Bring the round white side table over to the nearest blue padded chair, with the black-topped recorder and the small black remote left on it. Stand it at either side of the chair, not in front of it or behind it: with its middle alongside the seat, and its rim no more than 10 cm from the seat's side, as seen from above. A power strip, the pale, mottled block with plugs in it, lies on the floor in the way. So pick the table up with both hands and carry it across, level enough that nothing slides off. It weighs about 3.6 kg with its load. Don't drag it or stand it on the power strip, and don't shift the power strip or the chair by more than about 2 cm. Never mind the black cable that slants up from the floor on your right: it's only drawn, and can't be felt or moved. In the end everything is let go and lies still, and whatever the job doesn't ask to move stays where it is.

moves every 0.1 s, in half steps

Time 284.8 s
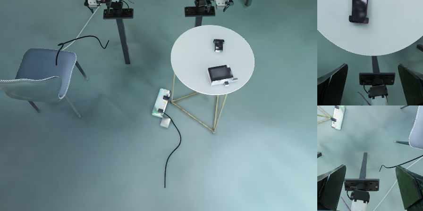C564 R409824555500586450400499498087 L573827559499589455400497495087

R517512483499502492500 L507504481495494507500
R537524466495502485500 L514510463488490514500
R555536451494504477500 L521514444483486521500
R569538440491506471500 L526520433482484527500
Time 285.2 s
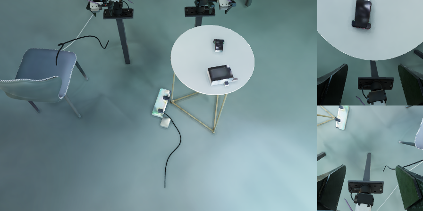C564 R413828552504587451400504499087 L576828555499587451401493490087

R572534433487508468500 L524518425479486530500
R554520445488508474500 L511512442482492525500
R556518444487508472500 L513510443480494526500
R561520441487510470500 L517508441478492528500
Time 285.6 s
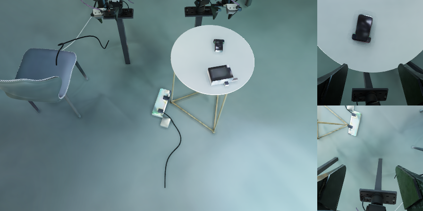C564 R421833545512584447401515502087 L581831547495583444403483484087

R575532437488508465500 L528514435477490532500
R560522448491506471500 L520512446482494527500
R562518443489508469500 L522512446480494528500
R565520439488510465500 L527508445478494528500
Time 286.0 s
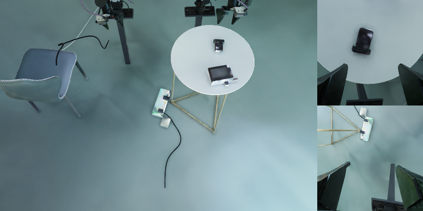C564 R429839539520581445404527505087 L587833540490577437406471480087

R577530437490508463500 L539512443475492532500
R562520447491506469500 L531512452480496528500
R564516445489506467500 L529512453480496528500
R570516442488508465500 L532508450478496528500
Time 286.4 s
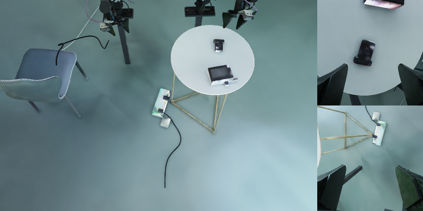C564 R438844532528576442409540508087 L594835534486571431411460477087

R579524438490508461500 L544512448477492532500
R565518449491506469500 L536512460482494527500
R564516447491506467500 L534514462480494528500
R568512444488506465500 L536512462479494530500
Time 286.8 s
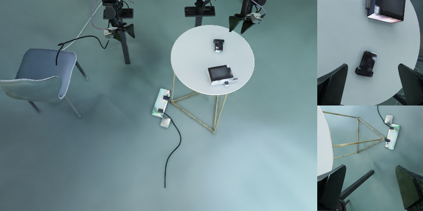C564 R447849526536571439415552510087 L602838529484564425418449475087

R581520438488506461500 L550514457475492532500
R565514453491504469500 L539512465480494528500
R565512453491504467500 L539516467480496528500
R569508448488504463500 L541514467479496530500
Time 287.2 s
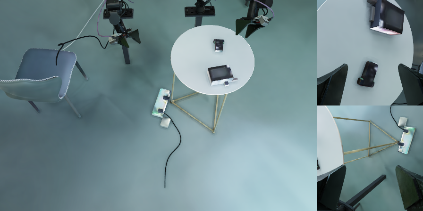C564 R455855520543565437423562512087 L611841525483556419425439473087

R580518444487504460500 L555518465475494532500
R588528445489504457500 L566528471475492534500
R588524445489504457500 L565532475474492537500
R586514445487504456500 L561526478471494535500
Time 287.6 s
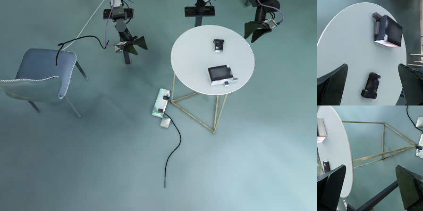C564 R467863514550557435434574514087 L622847522483546413437427473087

R586508445484506454500 L563528486467496534500
R585508450484506452500 L563530492467498534500
R582508454484504454500 L558532497467500532500
R578504459484504454500 L553538503469502531500
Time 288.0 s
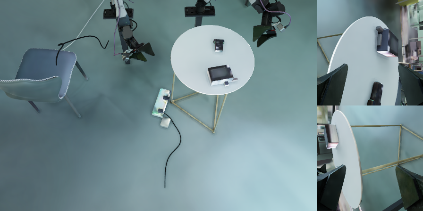C564 R478870507557546432449585514087 L634854522483532407451415479087

R577502461484504452500 L546542511469502533500
R571498466482504454500 L541540516471504531500
R568500471482504454500 L534550521473502533500
R565500473482504454500 L526552524475502534500
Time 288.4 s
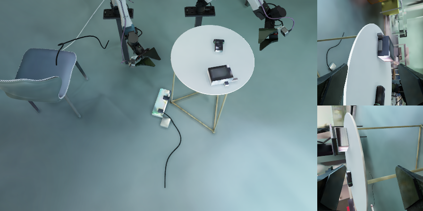C564 R488876503563533430466593512087 L643864524484519403467407487087

R557496475483506456500 L516550524479502532500
R549492480483506458500 L506544521481502531500
R541484481484506462500 L497534519484502529500
R534476482482506466500 L493526517486504527500
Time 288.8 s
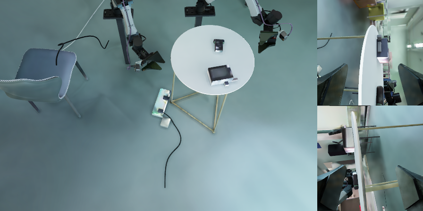C564 R496882502566522428480597512087 L645872527485510402483402493087

R529472481483506470500 L493522517487504522500
R521466482482506475500 L492518515490504516500
R519464483482506479500 L488518516492504515500
R518464485482504479500 L486518516494504515500
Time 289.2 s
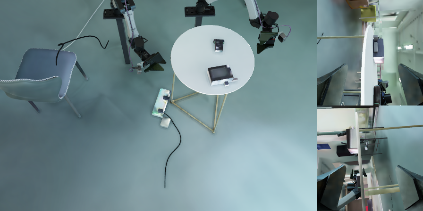C564 R498883502566515426489599509087 L645874528486504401491400497087

R520468485485504480500 L486522516496504515500
R520474487487504480500 L486528516497502517500
R518478489487504482500 L486530516497502517500
R517478491487502484500 L488530516499502516500
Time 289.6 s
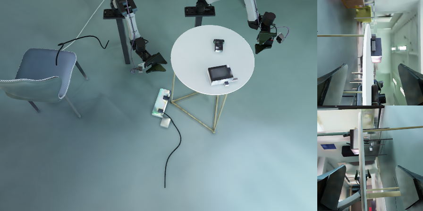C564 R500884501566510426494599508087 L644876529486501401498400499087

R513474490488502486500 L490522514500502512500
R508472489488502488500 L494516511499504508500
R508470489488502490500 L495514509
R507472491490502491500 L495516509
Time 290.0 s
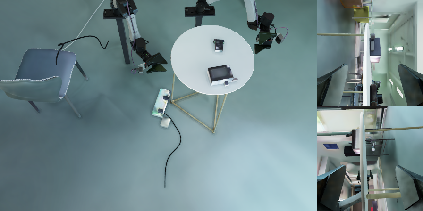C564 R501884501566508425496600507087 L644876529487500401500400500087

R507476491490502491500 L495518509
R507478491490502491500 L495516509
R507480493493502493500 L495514507
R506488497495502497500 L497508505
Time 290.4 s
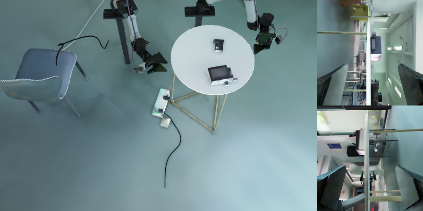C564 R501881500566503425499600504087 L643878530485500401502400500087

R502492500 L496502503
hold
hold
hold
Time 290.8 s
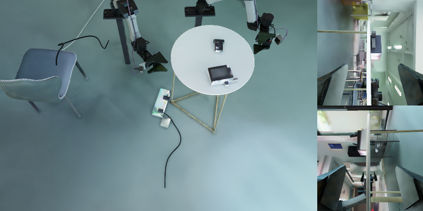C564 R502881500565502424500600503087 L643878531484500401502400500087

hold
R518498499 L483504493500504500500
R536496500 L467506485500510500500
R553496501500498500495 L450508480500516500500
R555508503504498501495 L445508476500518500500
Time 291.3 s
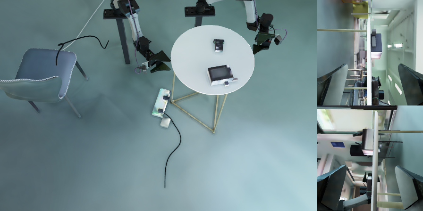C564 R508876500566498425502600498084 L641878530482500402501400500087

R543522503509500505500 L441510475500518500500
R530532499511502506500 L450510478502516502500
R515534495513504506500 L466508487502510502500
R513534494511502506487 L472508490502508502483
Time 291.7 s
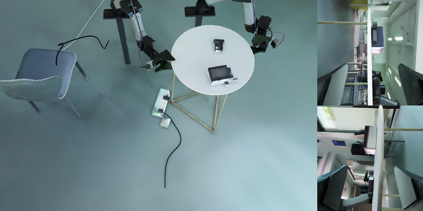C564 R513875501566496425503600497080 L635879527475500403501400500084

R513536496513502508487 L474508490502508502483
R518534497511502508492 L472506488500508500489
R520532501511500508500 L469506487500510500500
R521532503511500506500 L469508487500510500500
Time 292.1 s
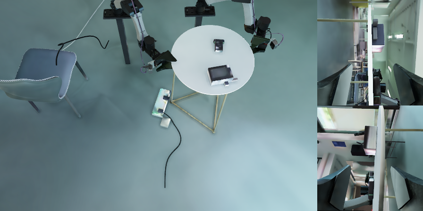C564 R516875500566496425503600497070 L632879526472500404501400500071

R518534501511500508500 L469508487502510502500
R512536500511500508460 L476506490502506502460
R506536499511500508460 L482504491502504502460
R502536498511500508464 L487504494502504502463
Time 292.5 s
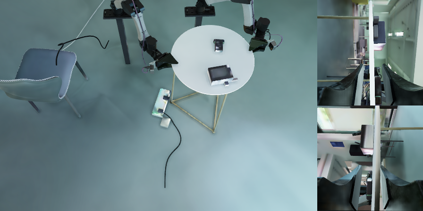C564 R517877500566499425501600500028 L630880526470500405501400500029

R502520498507500505486 L489504494500504502486
R502516498507500503492 L489504494500504502492
R502508500 L489504494
R502508498 L491502493
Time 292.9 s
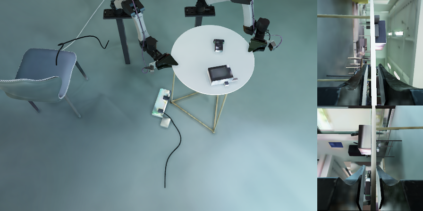C564 R517878500566501425500600501018 L629880525469500405502400500019

R500508500 L493500495
R500508500502500502482 L498500498500500500482
R500508500502500502482 L500500500500500500482
R500498500500500500493 L502500500500498498493
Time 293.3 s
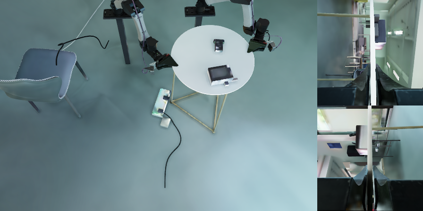C564 R517880500566503425499600503007 L629880525468500405503400499007

R500496500500500500493 L502500500500498498494
R500498500500500500493 L502500500500498498494
L502500500500498498494
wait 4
R500478500495500497493 L500492500
R500460500491500495493 L500484500
R500434502489500492493 L498470500
R498408502484500488493 L498458500
R498380502480500487493 L498440500
R499352504477500485493 L500422500
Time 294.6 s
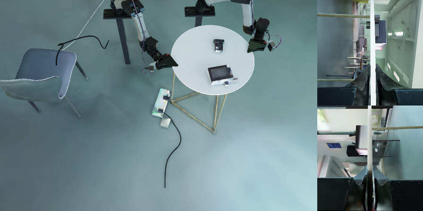C564 R517880500566504425498600503007 L629880525469501405502400498007

R499354504477500483493 L500422500
R499356504475500482493 L500424498
R499354506474500480493 L502424498
R499354506474500480493 L502424498
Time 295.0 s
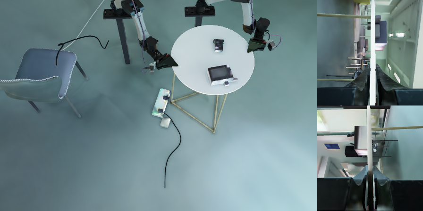C564 R517880500565505425497600504007 L629880525470502405502400497007

R499354506474500480493 L502424498
R497354505474500480493 L502424498
R499356504474500480493 L502424498
R503328504472498478493 L506404497494502499494
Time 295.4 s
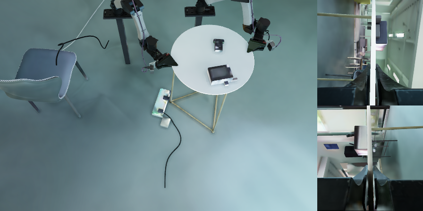C564 R517879500565506424496600505007 L628880525470503405504400496007

R503332504470498477493 L506404497493502497494
R503340504470498477493 L506408497491502495494
R502348502468498475493 L506412497489502492494
R502352502466498475493 L506414497488502490494
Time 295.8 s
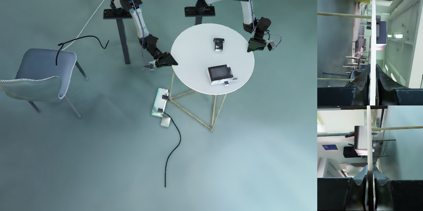C564 R517877500565509425495600507007 L628879525470504405506400494007

R503352504465498473493 L506414497488502490494
R503352504465498473493 L506414497488502490494
R502354502466498475493 L506416497486502490494
R505328503461498472493 L508402497486502490494
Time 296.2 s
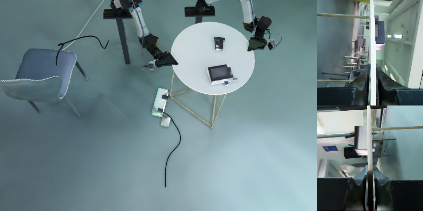C564 R517876501565511425495599511007 L628876525470504405507400493008

R504334501457498475493 L508414497488502490494
R504342501453500475493 L508428499488502488494
R508332499451500474493 L512426498490502489493
R508346499453500475493 L512444498490502489493
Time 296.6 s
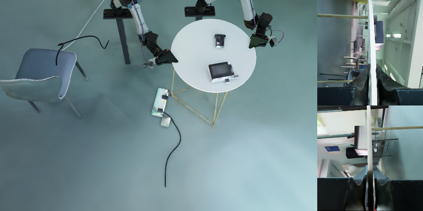C564 R517870501565510425497599510007 L629869525470503405506400495008

R508356501453498475493 L510456498492502491493
R512334500453498473493 L514440498492502491493
R512336500451498474493 L514442498492502491493
R512338500451498474493 L512442496490502491493
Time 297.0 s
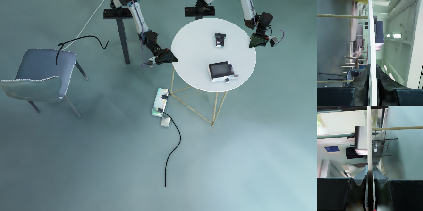C564 R517868501565510425496599511007 L628868525470503405507400495008

R512342500451498474493 L512446496490502489493
R512348498451498474493 L512450496490502489493
R512350498451498474493 L512452496490502489493
R512350498451498474493 L511452494490502489493
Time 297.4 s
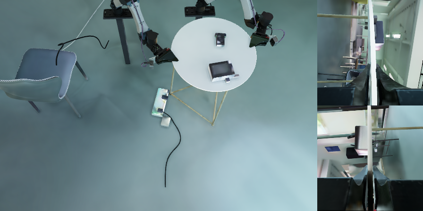C564 R518866500565509424497600509007 L629867525470503405508400495008

R510338500453498473493 L511440494490504489493
R505352503455500475494 L508448497492504487493
R499352506457498475494 L504448499492504489493
R497362507460498476494 L500464502494502491494
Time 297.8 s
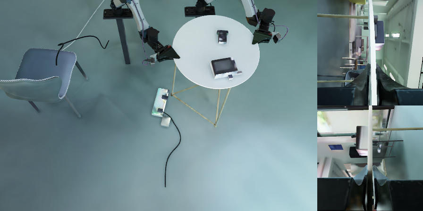C564 R519858500565504424499600505007 L631858525470500405506400498008

R497374507462498478494 L500476502497502492494
R497388507464498478494 L498492502499502494494
R495398505464498478494 L500500500499502494494
R495402505464498478494 L500506500499502494494
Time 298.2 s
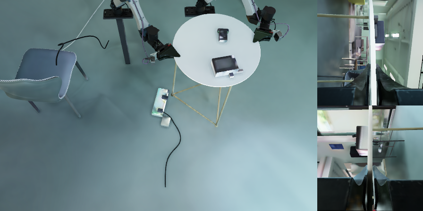C564 R520855500565504424499600504007 L631856525470500404505400498008

R495404505464498478494 L500506500499502494494
R495404505464500478494 L500506500499502494494
R495404505464498478494 L500506500499502494494
R495404505464498478494 L500504500499502494494
